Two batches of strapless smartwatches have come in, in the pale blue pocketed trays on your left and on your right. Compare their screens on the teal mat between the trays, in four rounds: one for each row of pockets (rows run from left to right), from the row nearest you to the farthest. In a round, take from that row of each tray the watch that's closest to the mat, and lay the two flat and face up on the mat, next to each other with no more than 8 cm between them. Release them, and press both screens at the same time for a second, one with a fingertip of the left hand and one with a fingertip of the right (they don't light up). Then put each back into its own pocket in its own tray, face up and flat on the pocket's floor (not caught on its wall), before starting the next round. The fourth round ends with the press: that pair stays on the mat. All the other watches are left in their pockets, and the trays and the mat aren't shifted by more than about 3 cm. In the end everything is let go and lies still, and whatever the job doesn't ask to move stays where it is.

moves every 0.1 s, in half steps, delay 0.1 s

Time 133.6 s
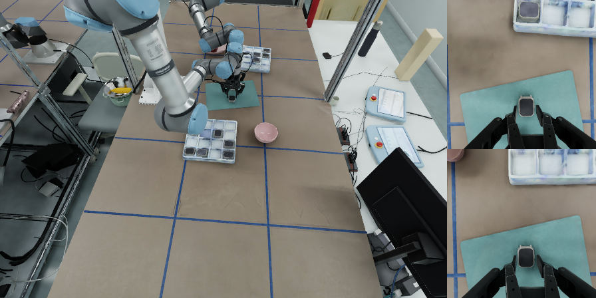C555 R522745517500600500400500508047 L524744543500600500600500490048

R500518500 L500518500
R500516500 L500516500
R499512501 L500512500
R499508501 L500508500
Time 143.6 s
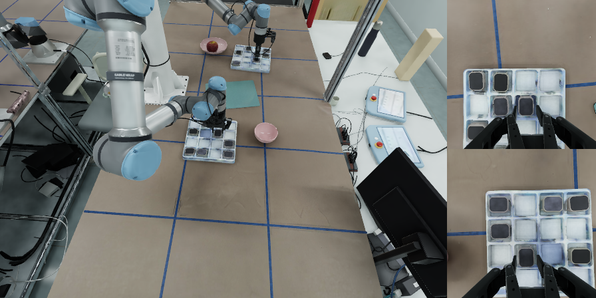C555 R501742447500600500400500509047 L566743612500600500484500401047

R500518503 L500518500
R500512503 L500514500
R500508503 L500508500
R499504504 L500504500
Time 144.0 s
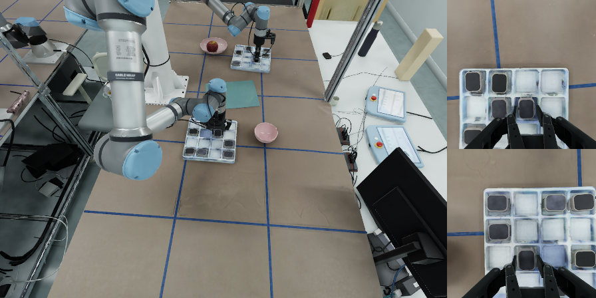C555 R501744447500600500400500509047 L566745612500600500484500401047

R499502504
hold
hold
hold
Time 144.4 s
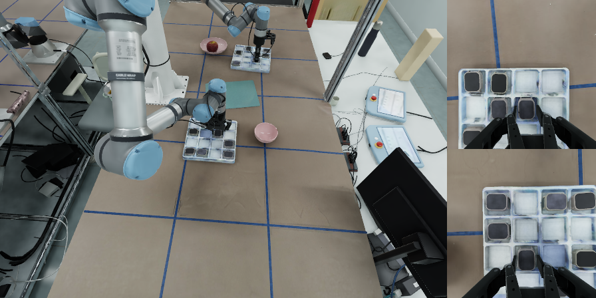C555 R501745448500600500400500509047 L566745612500600500484500401047

hold
hold
R500498500500500500460 L500500500500500500460
R500498500500500500460 L500500500500500500460
R500498500500500500460 L500500500500500500460
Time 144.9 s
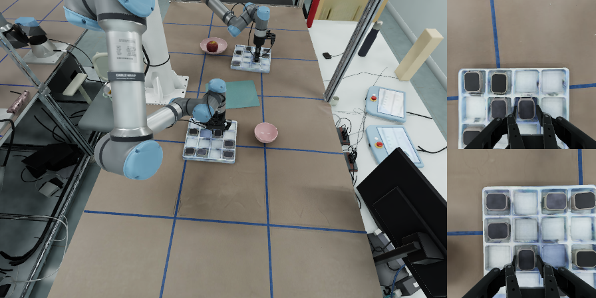C555 R501745448500600500400500509047 L566745612500600500484500401047

R501500499
R501500499500500500462 L500500500500500500461
R501500499500500500462 L500500500500500500462
R501500499500500500462 L500500500500500500462
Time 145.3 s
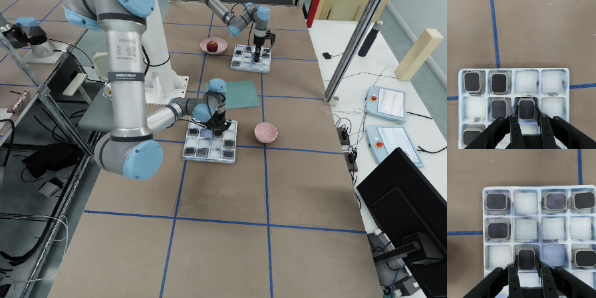C555 R501745448500600500400500509038 L566745612500600500484500401039

R501492499 L500492500500500500462
R500486500 L500484500
R502470507 L496468493500494500490
R505456513 L493454487500488500490
R511448538 L478444465500464500490
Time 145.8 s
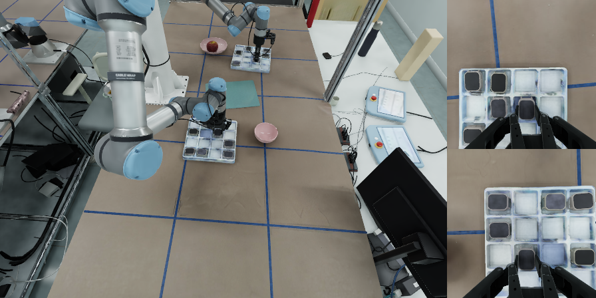C555 R501742448500600500400500509038 L565743611500600500485500401039

R519442562 L464442442500442500490
R528452598 L444452408500410500490
R538464626 L424464379500388500490
R545478656 L407476348500366500490
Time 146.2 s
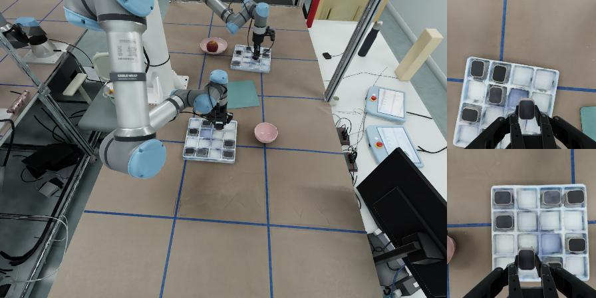C555 R504736456500600500400500509038 L561737603500600500512500401039

R552488675 L395486329500350500490
R554496691 L384492314500344500490
R557498699 L377496304500338500490
R557504702 L374500298500344500490
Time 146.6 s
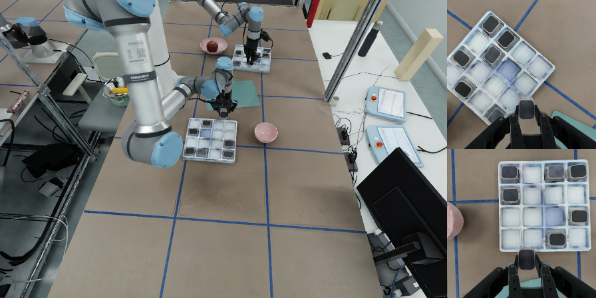C555 R511735477500600500400500509038 L549735583500600500565500424039

R555508701 L372506294500350500490
R552520690 L376518303500370500490
R549532678 L383528312500390500490
R541544649 L401542343500424500490
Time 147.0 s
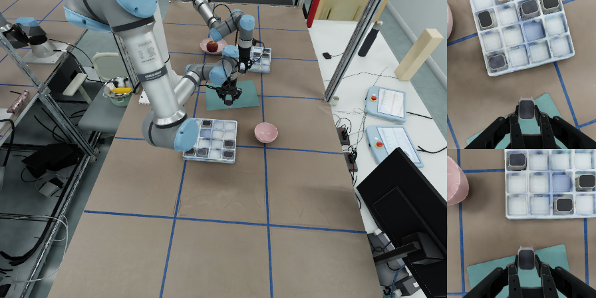C555 R517736501500600500400500509038 L534737560500600500596500472039

R535552626 L419550371500452500490
R522554590 L444552411500474500490
R514554560 L463550443500488500490
R507542537 L479540467
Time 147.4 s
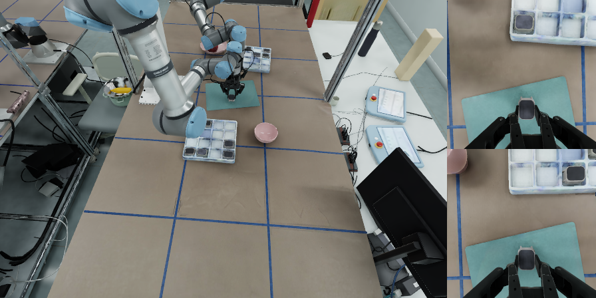C555 R522742514500600500400500509038 L525743546500600500600500491039

R502532521 L488530483
R500520511 L494518492
R499512507 L498510496
R499506504500498500514 L500504497500500500514
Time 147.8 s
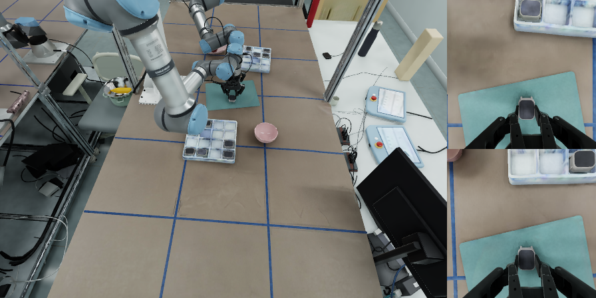C555 R522746516500600500400500509038 L524746544500600500600500492039

R497504503500498500509 L501502499500500500509
R497500503500498500509 L500498500500500500509
R497496503500498500509 L500496500500500500509
R499492501500500500509 L500490500500500500509
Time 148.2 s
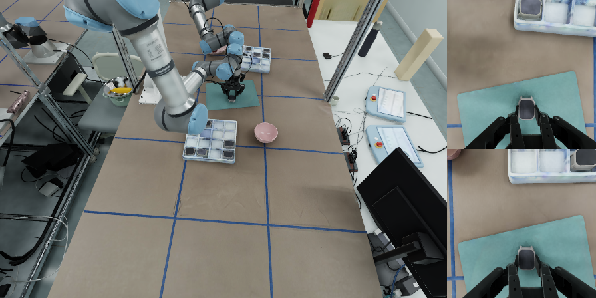C555 R522746517500600500400500508050 L524746544500600500600500492050

R500488500 L500488500
R500486500500500500460 L500486500500500500460
R500486500500500500460 L500486500500500500460
R500488500500500500460 L501488501500500500460
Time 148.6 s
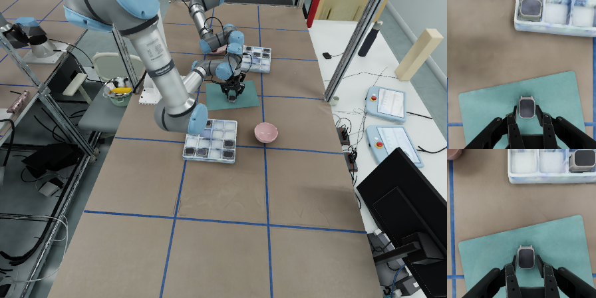C555 R522745517500600500400500508047 L524745543500600500600501492047

R501492499 L501492501
R501494499500500500462 L501494501500500500462
R501496499500500500477 L504494501500500500477
R501496499500500500491 L504496501500500500492
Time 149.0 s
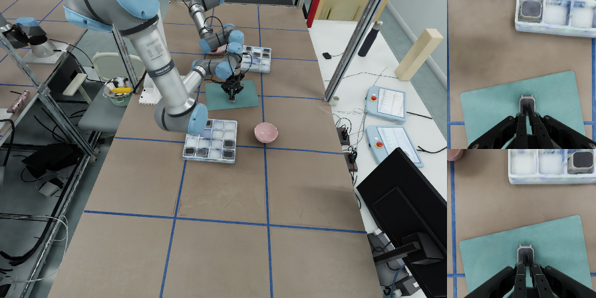C555 R521745517500600500400500508007 L523745543499600500600501492007

R503496497500500500493 L504496501500500500493
R501498499
hold
hold
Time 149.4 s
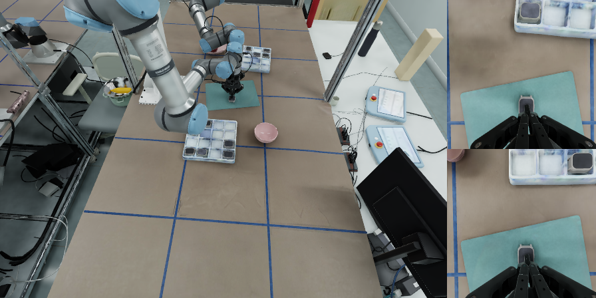C555 R522744517500600500400500508000 L524744544499600500600501492001

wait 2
R500504500 L499504499
R500506500 L497506500
R500506500 L497506500
R500508500 L499508501
R500506500 L499510501
R500506500 L499510501
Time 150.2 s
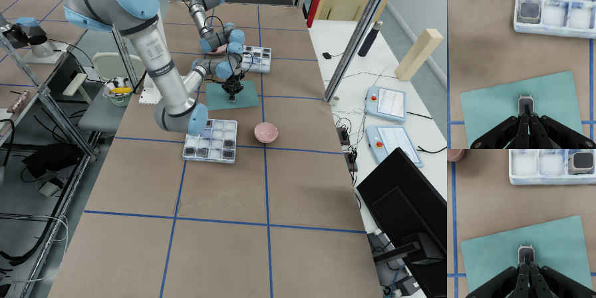C555 R522745517500600500400500508000 L524744543500600500600500492001

R499506501 L497508500
R499504501 L497508500
R499504501 L497506500
L497506500
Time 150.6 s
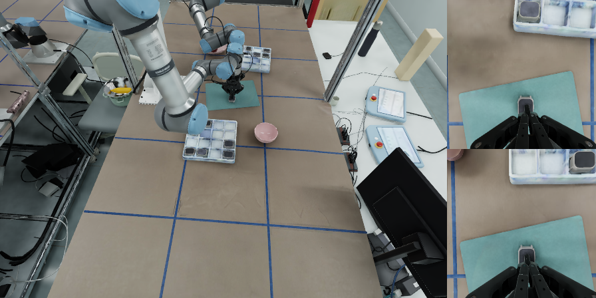C555 R522745517500600500400500508000 L524745544500600500600500492001

L497504500
hold
hold
hold
hold
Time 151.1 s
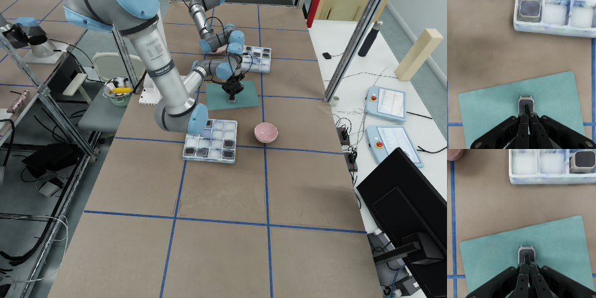C555 R522745517500600500400500508000 L524745544500600500600500492001

hold
hold
hold
hold
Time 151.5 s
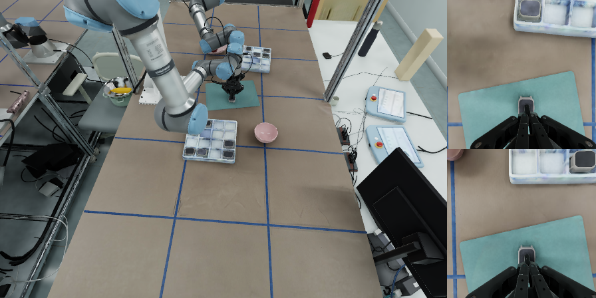C555 R522745517500600500400500508000 L524745544500600500600500492001

hold
hold
hold
hold
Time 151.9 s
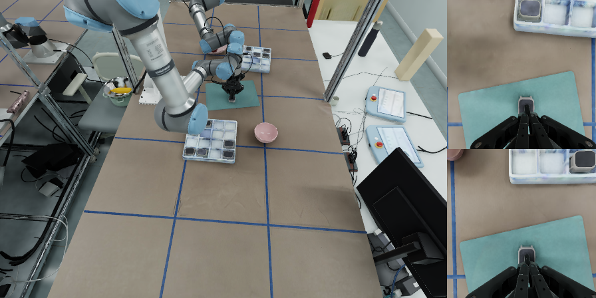C555 R522745517500600500400500508000 L524745544500600500600500492001

hold
R499496501 L497496500
R499492501 L497492500
R499492501500500500522 L497492500500500500522
R499490501500500500522 L497490500500500500522
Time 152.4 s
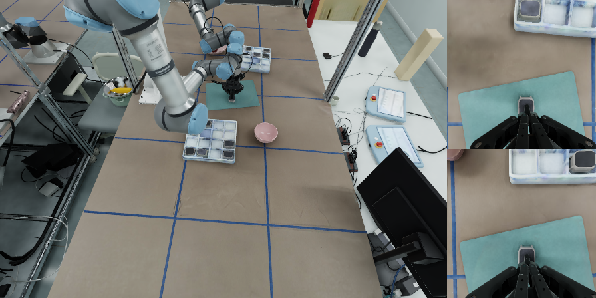C555 R522745517500600500400500508000 L524745543500600500600500492001

R499492501500502500540 L500492500500500500540
R499494501500502500540 L501494501500500500540
R500496500500504500538 L501496501500500500539
R501496501500504500525 L501496501500500500525
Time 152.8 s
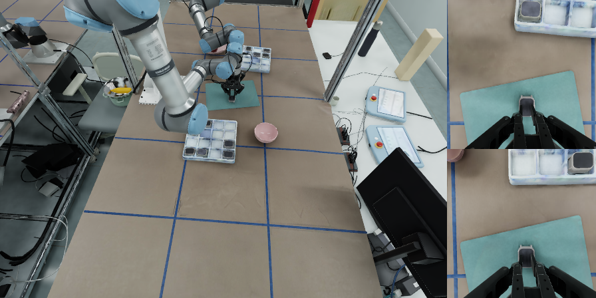C555 R522745517500600500400500509030 L524745543500600500600500492030

R501500501500504500516 L501500501500500500517
R501504501500502500506 L501504501500500500506
R501510501 L503510503
R500516500 L503516503
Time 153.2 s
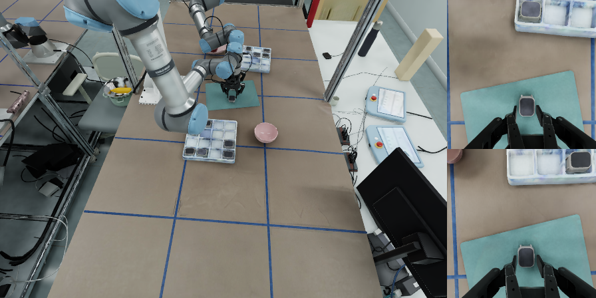C555 R522745517500600500401500510047 L524744543500600500600500492048

R500518500 L503518503
R500516500 L501516501
R500512500 L501514501
R500508500 L499510501
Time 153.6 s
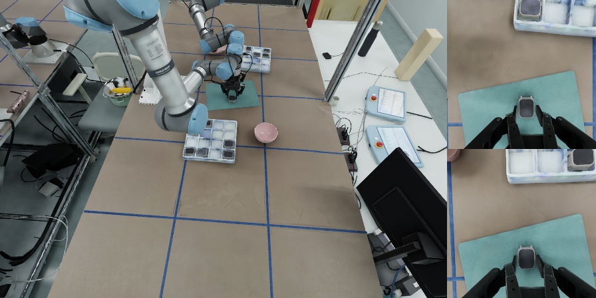C555 R522746517500600500401500510047 L524746544500600500600500492047

R500506500 L499506501
L500504500
R500502500500498500460 L500504500500498500460
R500502500500498500460 L500504500500498500460
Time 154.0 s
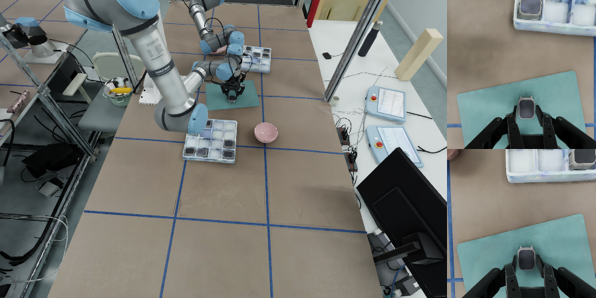C555 R522747517500600500401500510047 L524746544500600500600500492047

R500500500500498500460 L500502500500498500460
hold
R500500500500500500462 L500500500500500500462
R500498500500500500462 L500500500500500500462
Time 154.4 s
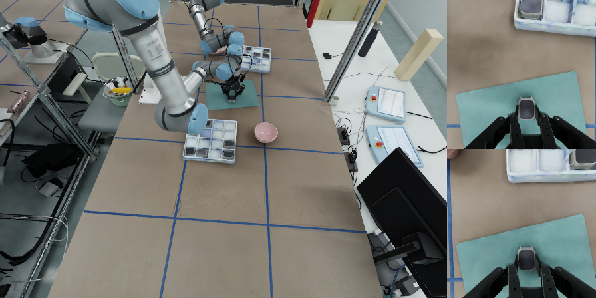C555 R522747517500600500400500510039 L524747544500600500600500493039

R500490500500500500462 L500492500500500500462
R500482500 L500484500
R498464493 L504466507
R497450486 L507450513
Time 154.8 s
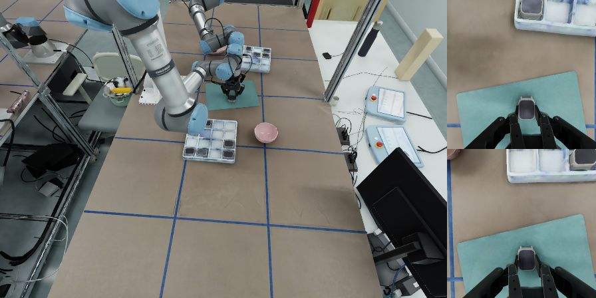C555 R522746517500600499400500509039 L524746543500600500600500493039

R490442458 L525442540500510500490
R482440431 L541436564500518500490
R472452396 L562448597500542500490
R464464369 L579460624500562500490
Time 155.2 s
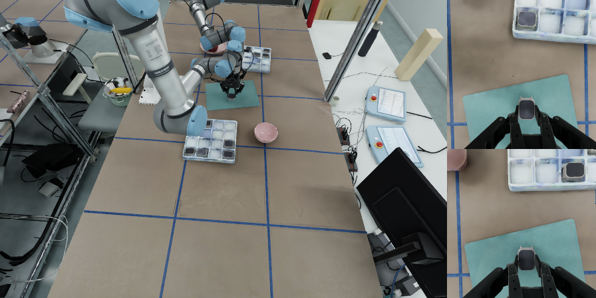C555 R520739512500600500400500509039 L527740549499600500599501488039

R454480341 L595478653499590499490
R448494322 L607492672499612499490
R444504306 L617502688499632499490
R440510298 L622510697499646499490
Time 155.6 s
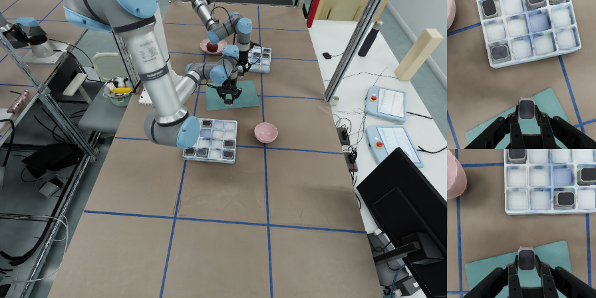C555 R515737493500600500400500509039 L538738567500600500587501451039

R440512298 L623514699500652500490
R440514298 L623516699500654500490
R444510312 L616514689500650500490
R447506323 L611510679500644500490
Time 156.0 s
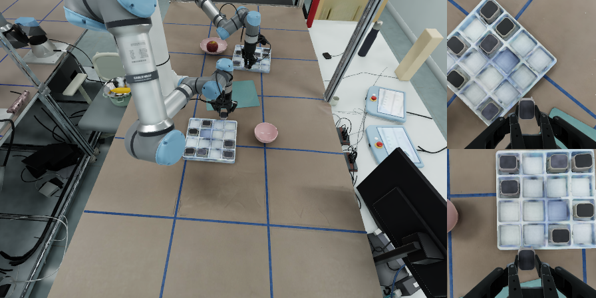C555 R507739469500600500400500509039 L552740589500600500544500410039

R456502351 L595504656500626500490
R464500375 L582500632500608500490
R475498413 L558498593500576500490
R483498442 L539498561500550500490
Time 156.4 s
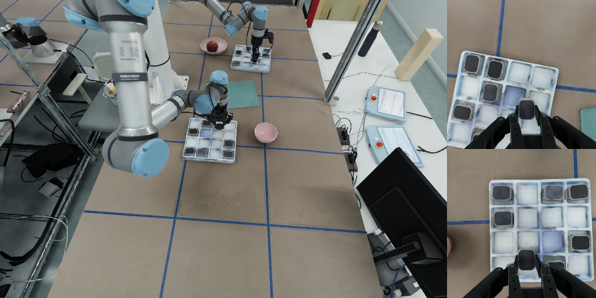C555 R502740452500600500400500509039 L563741607500600500494500400039

R491498466 L522498535500528500490
R495498482 L512498519500514500490
R497498489 L507496510500506500490
R498498493 L506496505
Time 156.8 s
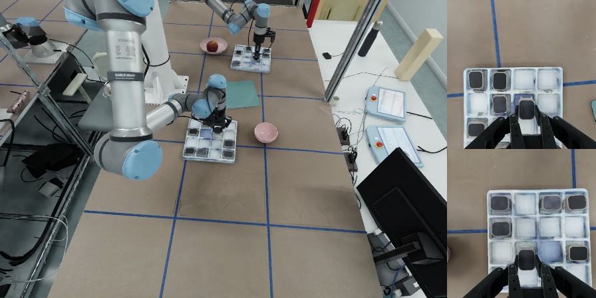C555 R501740448500600500400500509039 L565741611500600501483500402039

R500498494 L504496504
hold
hold
hold
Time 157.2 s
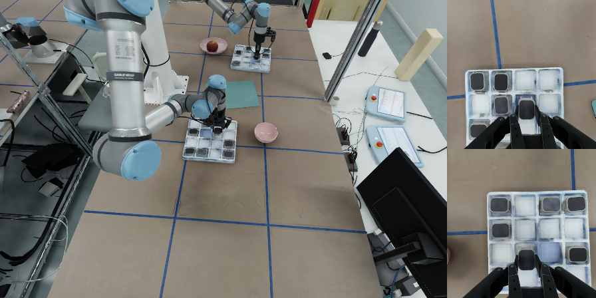C555 R501740447500600500400500509039 L566740612500600500482500402039

hold
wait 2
R500504503 L497506497
R500510503 L497510497
R500518503 L497518497499498499490
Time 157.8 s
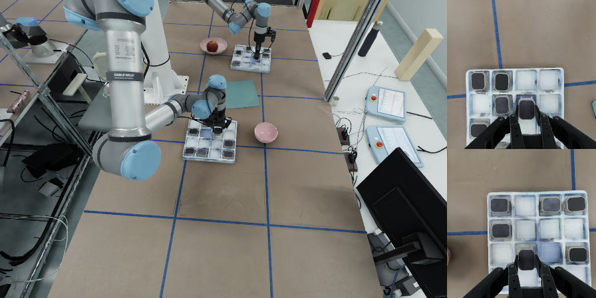C555 R501740447500600500400500510039 L566740612500600501483500401039

R500526503 L497526497
R499528501 L497528497
R499526501 L499528499
R499520501 L499522499
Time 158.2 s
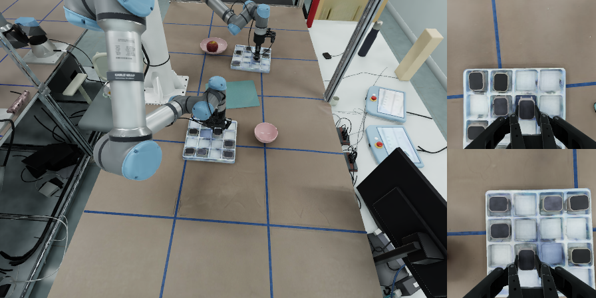C555 R501742448500600500400500510039 L566743612500600500484500401039

R499514501 L499516499
R499510501 L498510496
R499506501 L498506496
R500504500500500500514 L498504496500500500514
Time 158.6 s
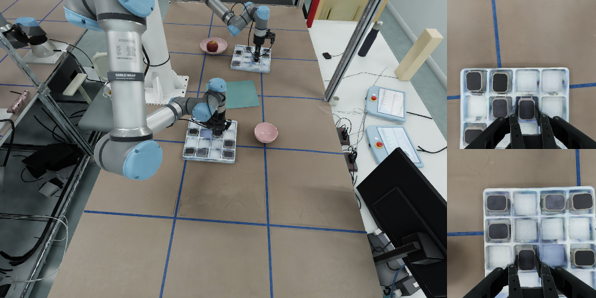C555 R501744448500600500400500510039 L566745612500600500484500401039

R500502500500500500509 L498502496500500500509
R500500500500500500509 L499500499500498500509
R500498500500500500509 L499498499500498500509
R500498500500500500509 L500498500500498500509
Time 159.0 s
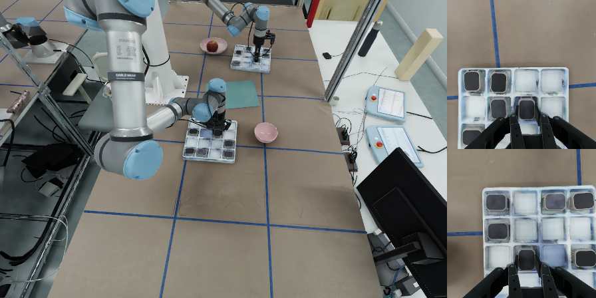C555 R501744448500600500400500510050 L565745611500600500484500401051

hold
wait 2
R500492500 L500492500
R500486500 L501488501
R503478497500494500500 L503478503
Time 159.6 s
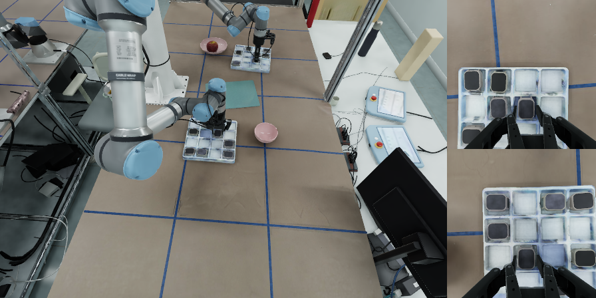C555 R501744448500600500400500509047 L565745611500600500485500401047

R505470494500488500500 L507472507
R514474483500462500500 L517474516500502500500
R519478474500440500500 L526478522
R529486461500408500500 L539486531500504500500
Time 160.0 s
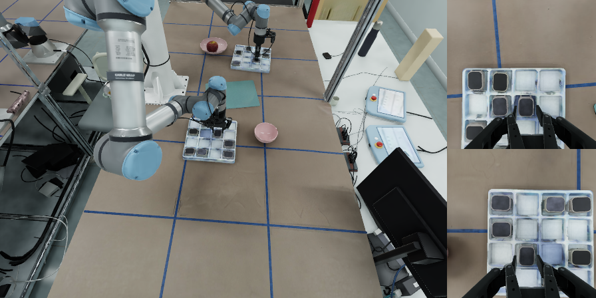C555 R502741447500600500400500500047 L566742612500600500484500401047

R537492452500384500500 L548492537
R545496444500362500500 L559496542500506500500
R549500436500348500500 L565498545500506500500
R550500435500342500500 L568498548500506500500
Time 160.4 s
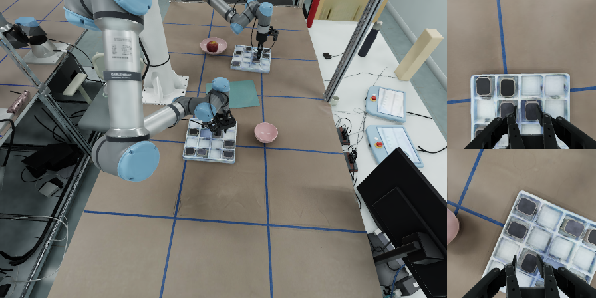C555 R507739442500600500412500452047 L572741616500600500483500402047

R550502435500340500500 L568498548500506500500
R548502441500350500500 L562498545
R544502445500362500500 L558498541500506500500
R536502457500392500500 L546498533
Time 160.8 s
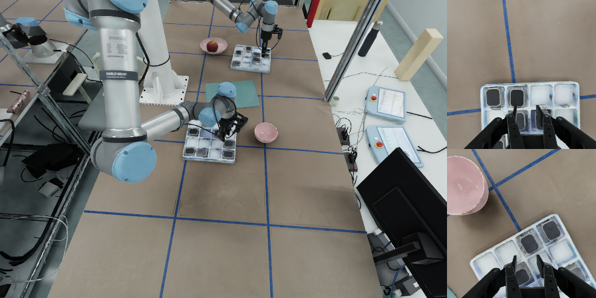C555 R512740435500600500458500409047 L579741621500600500481500402047

R527500468500418500500 L535500524
R518500478500448500500 L523500516
R511500486500470500500 L514500511
R505502491500486500500 L510498507
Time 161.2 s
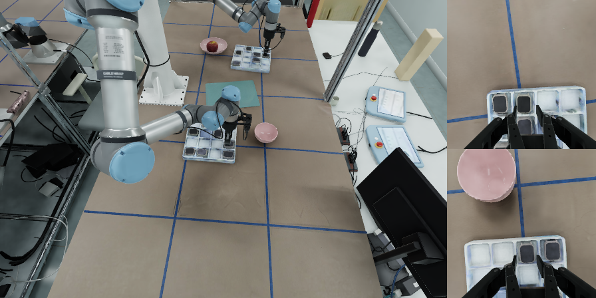C555 R515739431500600500489500401047 L583741624500600500479500402047

R504502496500494500500 L506498505
L504498504
hold
hold
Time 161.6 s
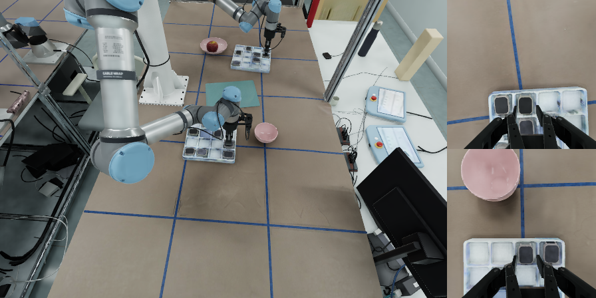C555 R516740430500600500492500400047 L584740625500600500479500402047

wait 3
R499504501 L499506499
R497508503 L499510499
R497516503 L499518499
R497524503 L497526500500498500500
R499528501 L497528497
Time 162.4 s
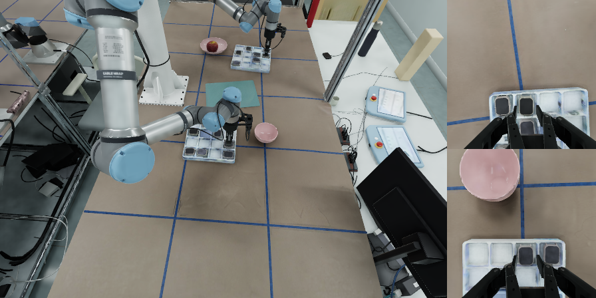C555 R516741430500600500492500400047 L584741625500600500479500402047

R499528501 L497528497
R499522501 L497522497
R499514501 L497516497
R499508501 L497512497
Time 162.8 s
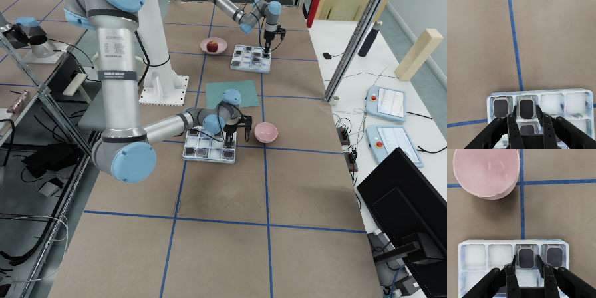C555 R516744431500600500492500400047 L584744625500600500480500402047

R499506501 L497508497
L497506497
hold
hold
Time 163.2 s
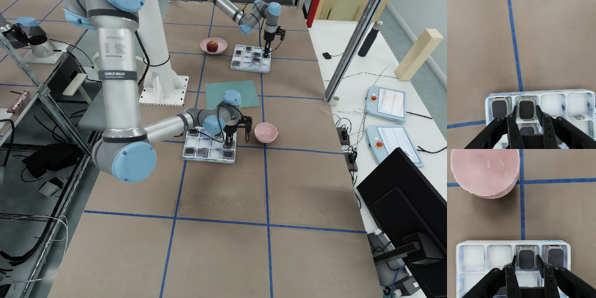C555 R516744431500600500492500400047 L584745625500600500480500402047

hold
hold
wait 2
R500498500500500500460 L499498501500500500460
R500498500500500500460 L499498501500500500460
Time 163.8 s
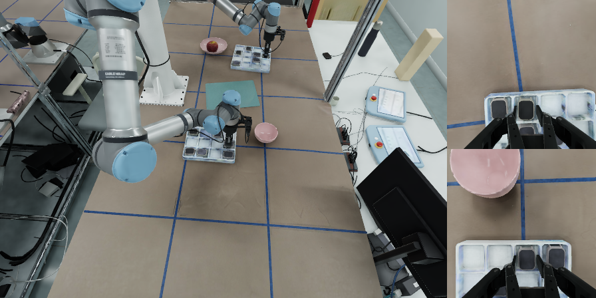C555 R516745431500600500492500400047 L584745625500600500480500402047

R500498500500500500460 L499498501500500500460
hold
R500498500500500500462 L500500503500500500461
R500498500500500500462 L501500501500500500462
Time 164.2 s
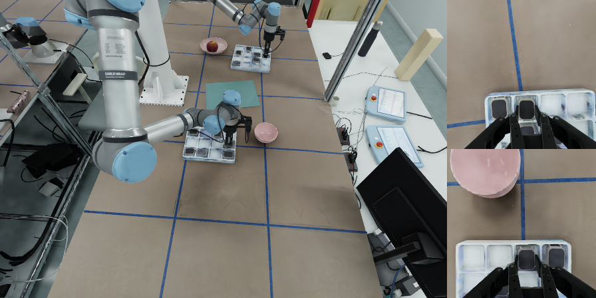C555 R515744431500600500492500400038 L583745625500600500480500402039

R500500500500500500462 L501500501500500500462
R499492499 L501492501
R500484497 L501484501
R500468503500504500490 L498468496500496500490
R500456508500508500490 L495452490500492500490
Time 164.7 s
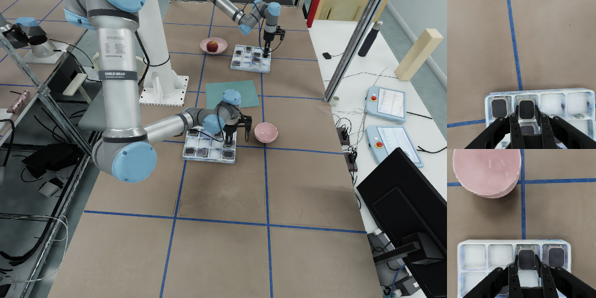C555 R515743431500600500492500400038 L583744624500600500480500402039

R502448532500524500490 L479444469500474500490
R504444554500540500490 L463442449500458500490
R507454586500562500490 L441452420500434500490
R510466614500578500490 L422466393500416500490
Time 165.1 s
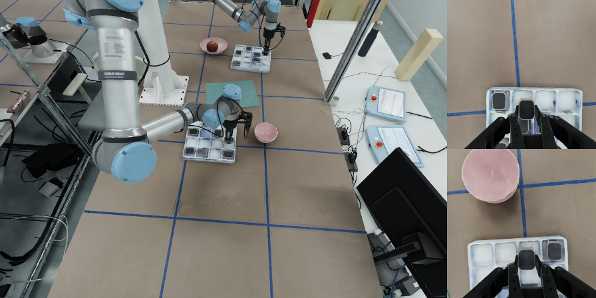C555 R516737435500600500481500402038 L580738620500600500491500400039

R511480643500596500490 L401480366500396500490
R512490665500608500490 L387490346500382500490
R512494685500618500490 L373494328500370500490
R513498696500626500490 L363496313500364500490
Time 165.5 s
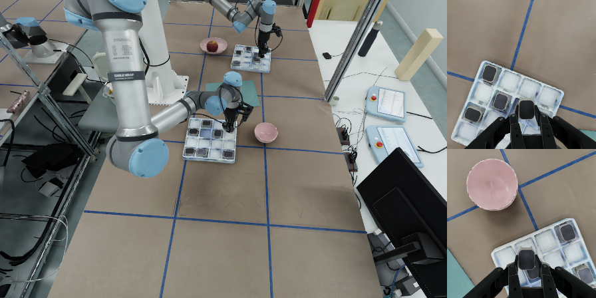C555 R517734452500600500443500418038 L569735604500600500535500406038

R513500705500628500490 L357496305500362500490
R515500712500628500490 L353498298500362500490
R513502713500620500490 L353498298500370500490
R513502710500614500490 L353498300500376500490
